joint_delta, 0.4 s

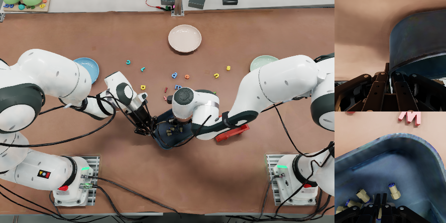R joints 39 31 26 -120 -24 144 76, 230 0 26, 0 -2 -100, 11 -99 2, 8. L joints -14 17 -30 -145 -60 132 -17, 163 139 59, -60 -45 -66, 49 -86 14, 5. Camera -50 57 1034, 33 1 -94, -1 -100 -2

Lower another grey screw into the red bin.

R512516495518497508508501 L500500500500500500500495
